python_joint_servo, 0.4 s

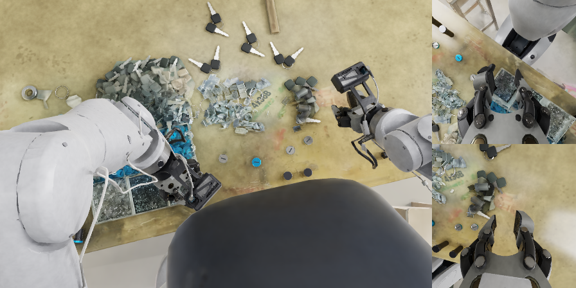R joints -134 -2 115 -129 -10 23 33, 372 -303 58, 55 18 -82, 30 -95 -1, 38. L joints 134 96 -101 -108 43 -16 50, 226 67 87, -51 -41 -76, -62 78 0, 37. Camera 187 30 920, 17 -3 -99, -18 -98 0
right.servo_j([-2.333, -0.027, 2.009, -2.244, -0.181, 0.397, 0.573])
right.gripper.move(0.038)
left.servo_j([2.340, 1.667, -1.764, -1.877, 0.754, -0.273, 0.877])
left.gripper.move(0.037)

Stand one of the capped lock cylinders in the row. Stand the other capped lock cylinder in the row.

right.servo_j([-2.365, 0.228, 2.089, -2.205, 0.212, 0.709, 0.541])
left.servo_j([2.249, 1.652, -1.705, -1.964, 0.961, -0.194, 0.845])
left.gripper.move(0.038)
